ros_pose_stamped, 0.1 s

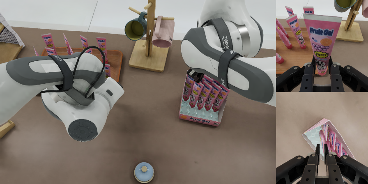R 548 -135 179, 4 1 -100, 76 -65 3, 12. L 537 186 125, 84 5 -54, 5 -100 -1, 28. Camera 2 2 851, 57 7 -82, 12 -99 -1
right_pose: {position: {x: 0.5479, y: -0.1350, z: 0.1791}, orientation: {x: 0.908, y: 0.418, z: 0.021, w: 0.007}}
right_gripper: {position: 0.0115}
left_pose: {position: {x: 0.5372, y: 0.1856, z: 0.1246}, orientation: {x: -0.877, y: -0.022, z: -0.479, w: 0.015}}
left_gripper: {position: 0.0276}

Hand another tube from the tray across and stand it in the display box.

right_pose: {position: {x: 0.5389, y: -0.1351, z: 0.2147}, orientation: {x: 0.901, y: 0.433, z: 0.013, w: 0.011}}
right_gripper: {position: 0.0296}
left_pose: {position: {x: 0.5255, y: 0.1577, z: 0.1614}, orientation: {x: -0.867, y: -0.003, z: -0.498, w: 0.003}}
left_gripper: {position: 0.0000}
